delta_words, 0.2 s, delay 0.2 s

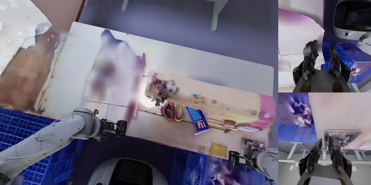R 582 898 -109, 21 98 -3, 18 0 98, 21. L -109 877 15, 27 96 -10, -13 -7 -99, 37. Camera 916, 5 97 24, 100 -5 0

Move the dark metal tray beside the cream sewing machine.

R down 7 tipaway 0 close 1 L left 1 down 7 tipaway 0 close 1
